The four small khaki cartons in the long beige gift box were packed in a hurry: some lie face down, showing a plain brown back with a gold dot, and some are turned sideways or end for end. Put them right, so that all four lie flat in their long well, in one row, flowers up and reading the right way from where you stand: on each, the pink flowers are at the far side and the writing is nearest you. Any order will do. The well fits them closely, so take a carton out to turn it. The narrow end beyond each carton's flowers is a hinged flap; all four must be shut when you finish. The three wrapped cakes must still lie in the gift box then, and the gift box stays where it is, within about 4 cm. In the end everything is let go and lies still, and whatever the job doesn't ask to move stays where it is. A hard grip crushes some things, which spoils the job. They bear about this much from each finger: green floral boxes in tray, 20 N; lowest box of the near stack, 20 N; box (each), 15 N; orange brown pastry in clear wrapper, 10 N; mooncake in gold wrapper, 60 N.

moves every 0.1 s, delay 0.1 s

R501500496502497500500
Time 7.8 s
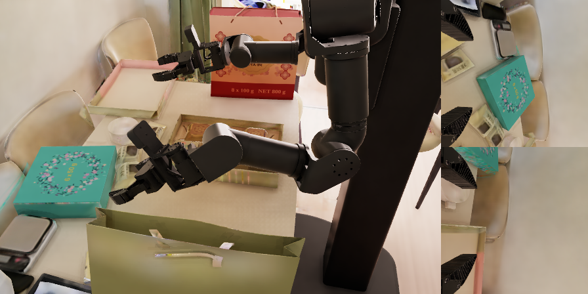C539 R436687594403526505505500600105e581652576 L433690449428558537546499589106e562651433

R501501493505494499500
R503502485511486498500e503492532
R504503477515480497500e502488541
R505502471520476497500
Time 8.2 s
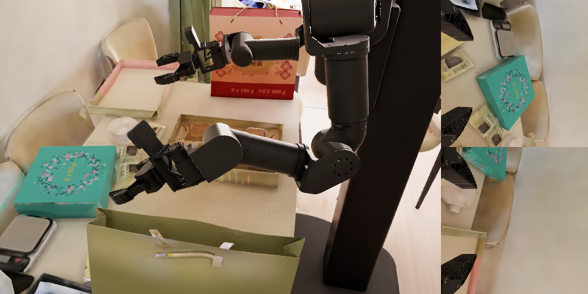C539 R437688590404528495492490599105e581650582 L433690449428558537546499589106e562651433

R506503465520474497500
R507501462520473497500
R507501463520473498500
R508500460520473499500
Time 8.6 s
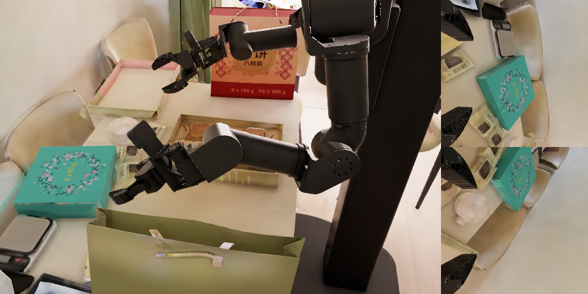C539 R440690576413538470456465583105e579645596 L433690449428558537546499589106e562651433

R509502461520473499500
R511502460520473499500
R512501461520473499500
R515501461520473499500
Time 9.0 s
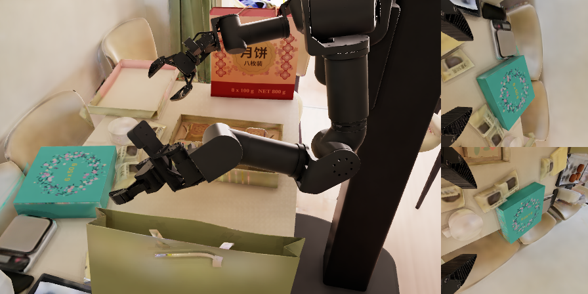C539 R444692560430552452429447547105e572639604 L433690449428558537546499589106e562651433

R516500462519473500500
R520500464519472500500
R522500467519472500500
R524500471518472501500
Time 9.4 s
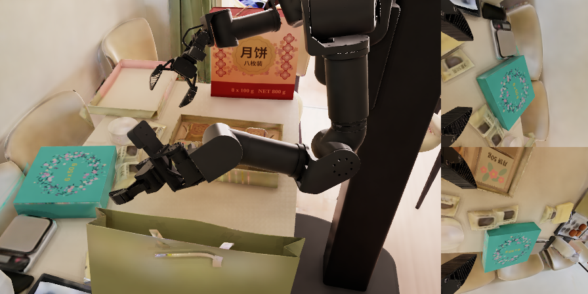C539 R452693546452569446418443500105e564635607 L433690449428558537546499589106e562651433

R526500473518472501500
R531501478519472500500
R533500480518472501500
R536500484517471501500
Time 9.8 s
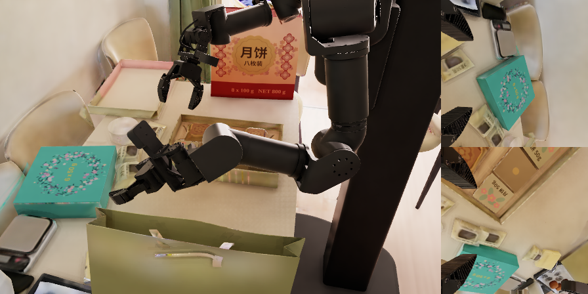C539 R464695536474583451427450454105e556630608 L433690449428558537546499589106e562651433

R539501488517471501500
R542500494517471502500
R546500498516471502500
R543501503514475502500
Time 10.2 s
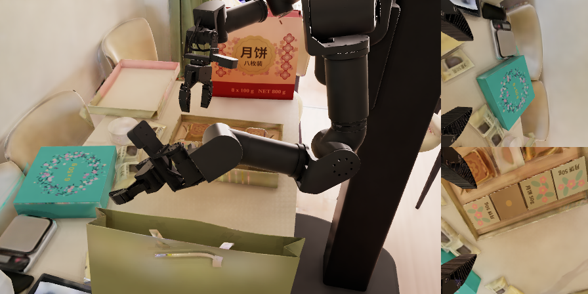C539 R481695532490594466455465418105e550627608 L433690449428558537546499589106e562651433

R538501504512478502500
R526500503508485501500
R516500501505490501500
R507500502503496501500
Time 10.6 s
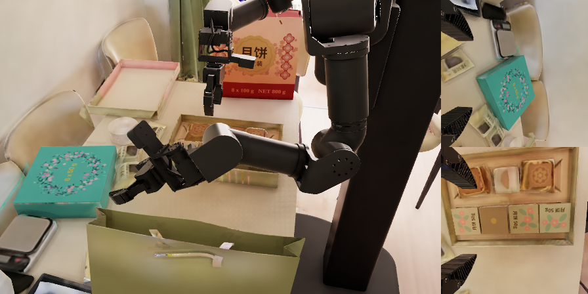C539 R494696533496598478479478405105e550625610 L433690449428558537546499589106e562651433

R503500500
hold
hold
hold
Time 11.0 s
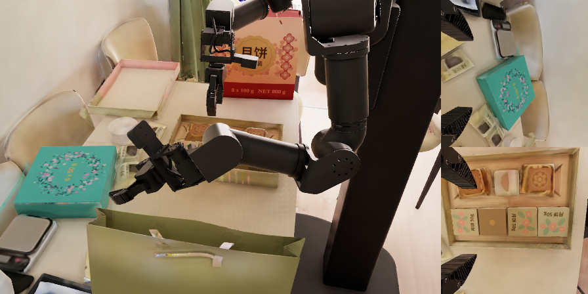C539 R495696534496598480481480404105e549625609 L433690449428558537546499589106e562651433

R499506499501500500494
R498512497503500499494
R497527491506500498495
R494539487509500498500
R494544485510500498500
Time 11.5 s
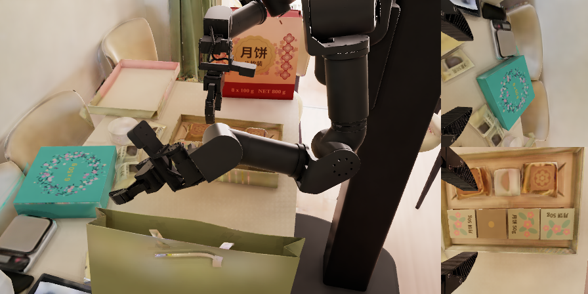C539 R494704532497599486481486403100e547628604 L433690449428558537546499589106e562651433

R494544486511500498500
R496532490508500498500
R497520493505500498500
R496509499
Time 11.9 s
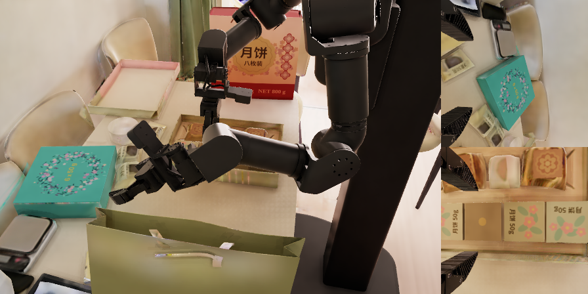C539 R492718527500600499481499402099e541633592 L433690449428558537546499589106e562651433

R498503499
hold
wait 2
R499504500
R499508500
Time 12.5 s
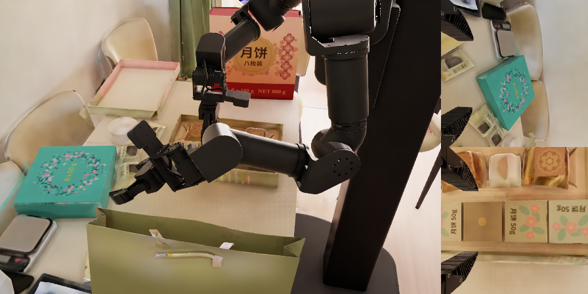C539 R491720527500600500481500402099e540633589 L433690449428558537546499589106e562651433

R500518500
R500525499
R502527500
R503525501
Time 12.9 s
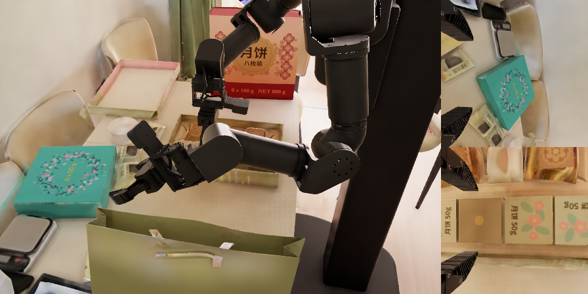C539 R490727526500600500481500402099e539634587 L433690449428558537546499589106e562651433

R503520501
R503515500
R502507500
R502503500
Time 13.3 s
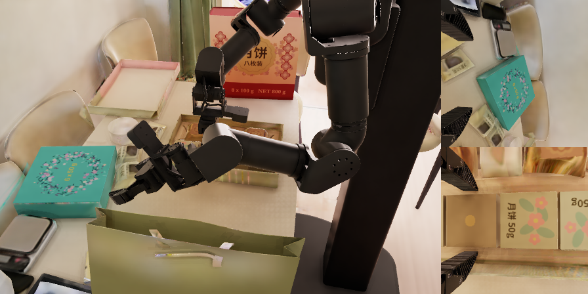C539 R491734526500600500481500402099e539635584 L433690449428558537546499589106e562651433

hold
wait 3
R501500500500500500495
R501500500500500500495
R500500500500500500495
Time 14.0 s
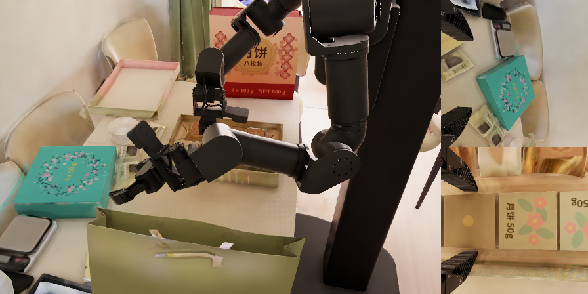C539 R491735526500600500481500402098e539635584 L433690449428558537546499589106e562651433

R500500500500500500493
R500500500500500500493
R500500500500500500493
R500500500500500500493
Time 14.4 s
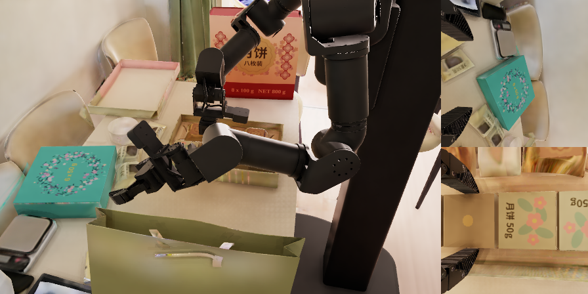C539 R491735526500600500481500402090e539635584 L433690449428558537546499589106e562651433

R500500500500500500493
R500500500500500500493
R500500500500500500493
R500500500500500500495
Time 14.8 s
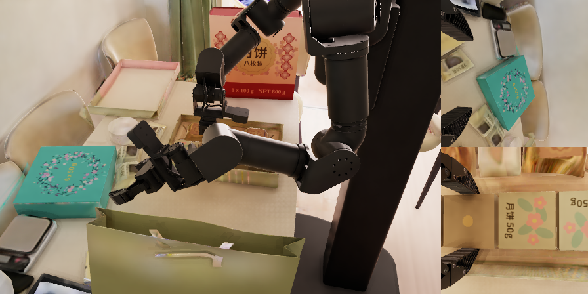C539 R491735526500600500481500402086e539635584 L433690449428558537546499589106e562651433

R500500500500500500495
R499494500500500500506
R499487500
R498474500 L503498503499502502500
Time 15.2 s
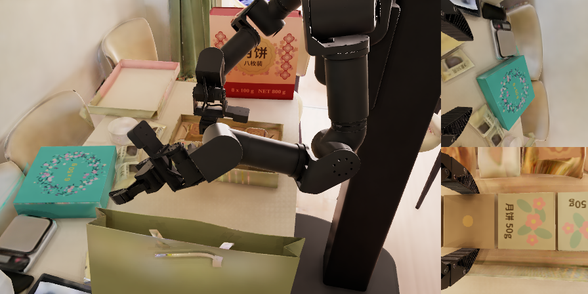C539 R492733527501600501481501402086e539635585 L433690449428558537546499589106e562651432

R496465500 L506496506498504503500e510494481
R495460499 L514491515495509506500e519490473
R496459499498500502500 L521487521492513509500
R500463500489498506500 L530483533492518513500
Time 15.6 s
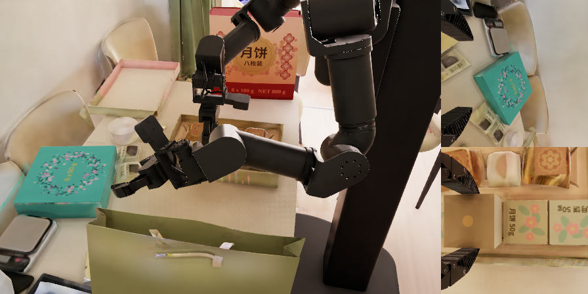C539 R492720527501600500481501402086e541633591 L436686452427555541553507585106e567649426

R503467502480496509500 L535479537492521516500
R509469509475496507500 L540478540493523518500e532479471
R511467508471497506500 L541478540495524518500e525478472
R512460511470500503500 L542478540497525518500
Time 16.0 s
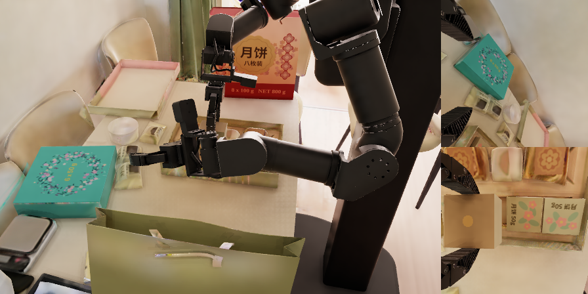C539 R494707526491595470487469406086e550628607 L450675467429540558570531564106e579643417

R514455513471502499500 L541478539498524518500
R511449511471505495500 L541479538500524518500
R510447510471506493500 L541478539502525518500
R508447508472507491500 L540478536503525517500
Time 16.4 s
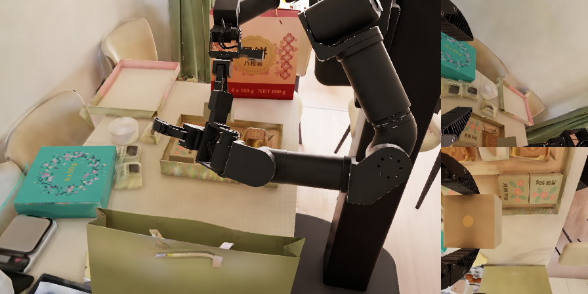C539 R500687529492572431483431429086e563619621 L466664484445523581577552537106e581638410

R509448506473508489500 L539475536503525518500
R508448501473509488500 L539473535504526517500
R508449499474510488500 L540473535504527516500
R507451494474510487500 L539472532504527514500
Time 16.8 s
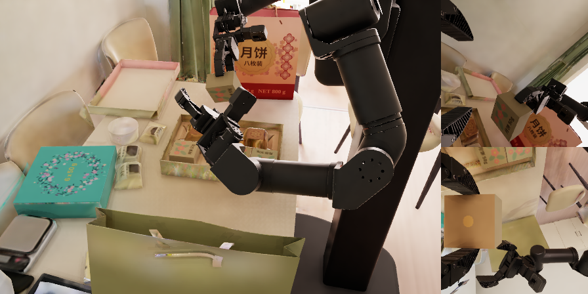C539 R503664529490540409464413466086e571614626 L484653498475507597571570513106e572638406

R507451489474509487500 L540472530504527513500
R507459487478507489500 L534476524503524510500
R505467487482506490500 L528480520502520507500
R503478491487504493500 L518487513501513504500
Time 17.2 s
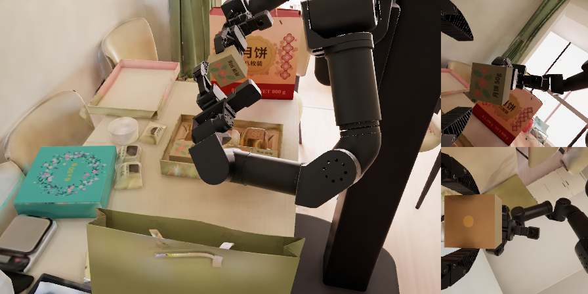C539 R505645525482509402448415502086e576614627 L499643509510501599560580493106e558639405

R503486493492502496500 L511491508501509503500
R502493496496501498500 L505496504500504501500
R501497498
hold
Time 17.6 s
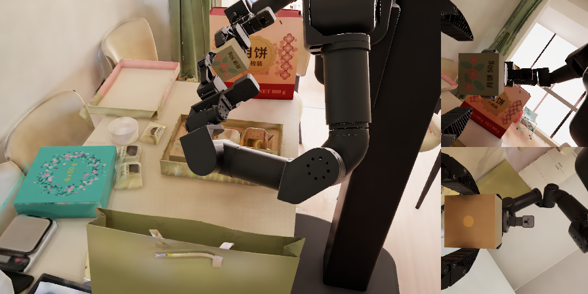C539 R506640523480500402444418511086e578615627 L503640512520500598556582488106e552639406

hold
hold
L502500506
L503500513500500501500
L505499522
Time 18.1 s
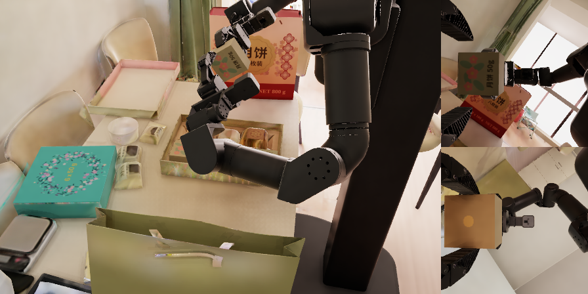C539 R506640523480500402444418512086e578615627 L504640513520501598556582488106e552639407

L505497528
L505497525
L504497519
L502498510
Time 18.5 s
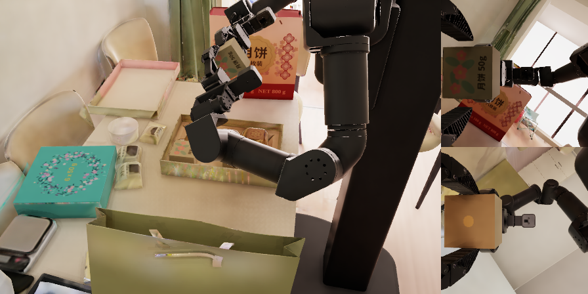C539 R506640523480500402444418512086e578615627 L506640522520501598556582488106e553643412

L501498504
hold
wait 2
L499499501501501500495
L500499500501501500495
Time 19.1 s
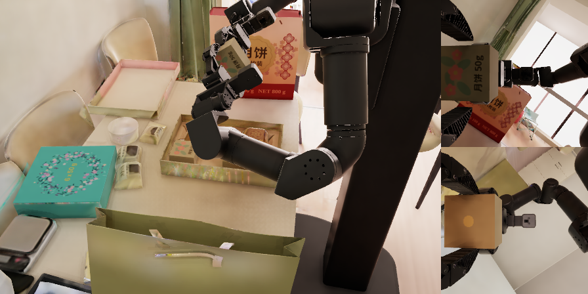C539 R506640523480500402444418512086e578615627 L506640524521500598555582488105e553643413

L500500500500500500495
L500501500500500500493
L500500499500500500493
L500500499500500500493
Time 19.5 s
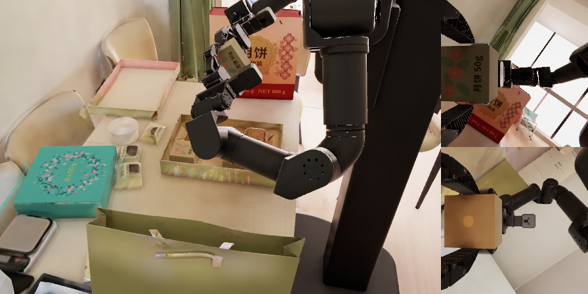C539 R506640523480500402444418512086e578615627 L506640524521500598555582488099e553643413

L500500500500500500493
L500500500500500500493
L500500500500500500493
L500500500500500500493
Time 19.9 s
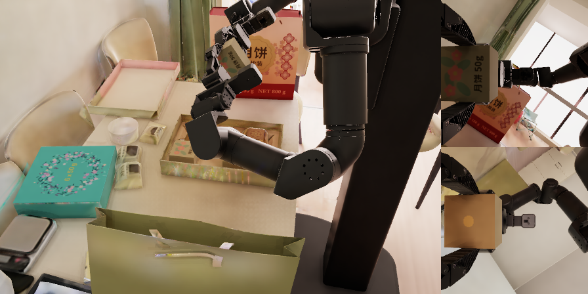C539 R506640523480500402444418512086e578615627 L506640524521500598555582488090e553643413

L500500500500500500493
L500500500500500500493
L500500500500500500495
L500500500500500500495
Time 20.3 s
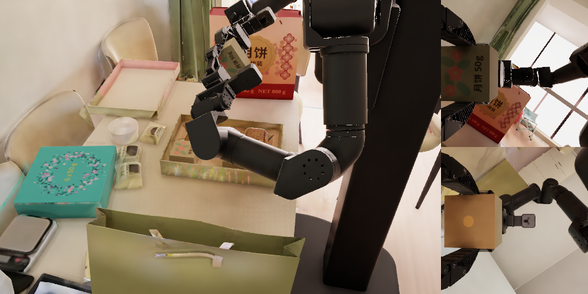C539 R506640523480500402444418512086e578615627 L506640524521500598555582488086e553643413

L500500500500500500506
hold
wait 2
R500500500500500500520
R500500500500500500520
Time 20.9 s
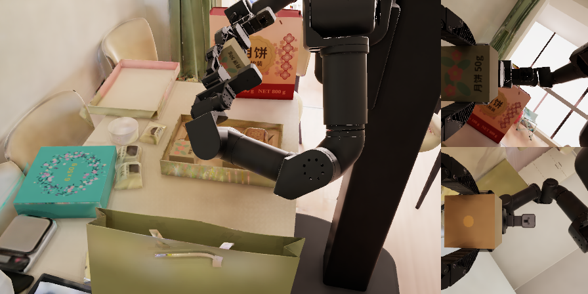C539 R506640523480500402444418512087e578615627 L506640524521500598555582488086e553643413

R502500506500500500517 L499500494
R503500512500500500507 L497501488
R499501525501502500500 L495513488493502504500
R496502533501504499500 L493525492487504507500
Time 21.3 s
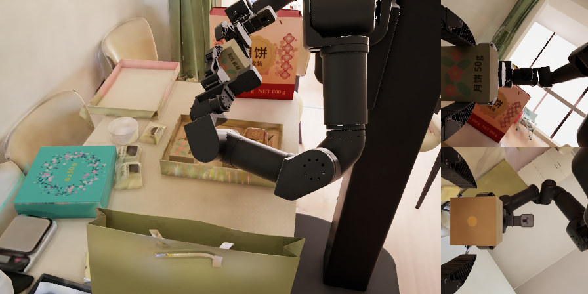C539 R507640526480499402444418512106e579613628 L506641522522502598554583486086e551642412

R475502528500513497500 L491537499480506511500
R456502518498522494500 L490547504474508513500
R449500517497525494500 L490548506473509515500
R449501520497525494500 L489547506474509515500
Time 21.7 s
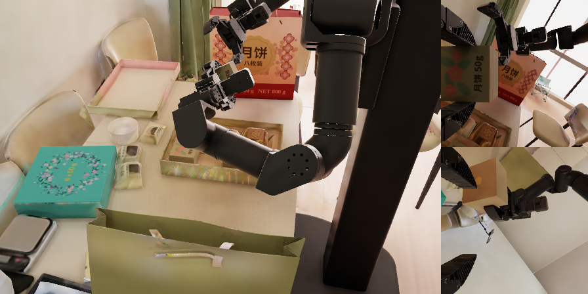C539 R493640536458499409444422527106e583609630 L503658521528536589538581456086e543640412

R450501529496523495500 L490548507474510515500
R454500534496521496500 L490547508473510515500
R454501539497521496500 L490547508473509514500
R456501539497520496500 L490547509474509514500
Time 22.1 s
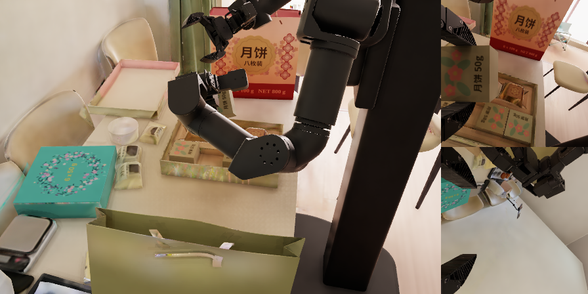C539 R473640549430498429452428550106e585609630 L499679522526573563513562423086e531641420

R457500540496518496500 L491548508473510514500
R458500541496518496500 L491547508473510514500
R462500539497516497500 L492547508474510514500
R468498533498513498500 L492547508474510514500
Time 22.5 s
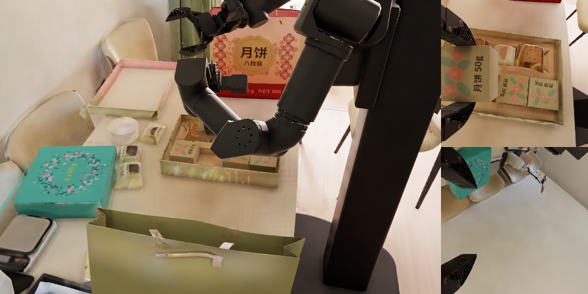C539 R456640566414499450463434565106e584611629 L494700525513595527492528404086e523642435

R478499523499509499500 L494542506480507511500
R486498515500505500500 L497536505486505507500e485492526
R493499507 L498528500492502503500e486492512
R496499504 L497519499497502502500
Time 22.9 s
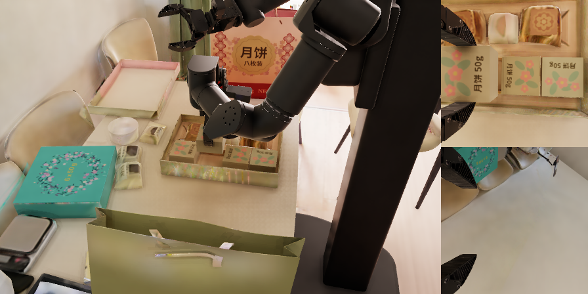C539 R448640574409500460469436570106e582613628 L493716527501600502481502402086e518641448

L498509499
L499503500
hold
hold
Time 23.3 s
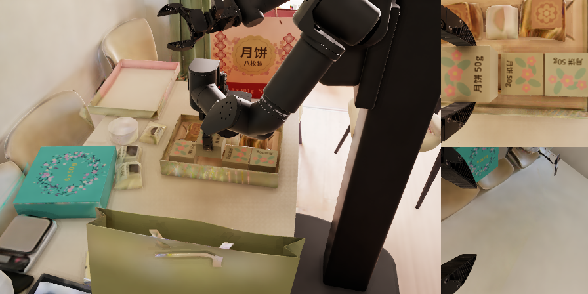C539 R448640574408500460469436570106e582613628 L492719527500600500481500402086e516640449

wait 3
L499502500
L499504501
L499506501
L500507501
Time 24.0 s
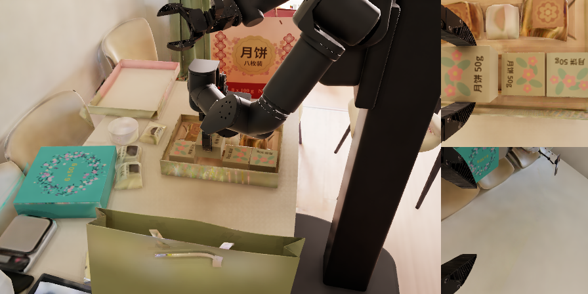C539 R448640575408500460469435570106e582613628 L492720527500600500480500402086e516640450

L500506499
L500506499e494496500
L500507500e493495500
L498506498
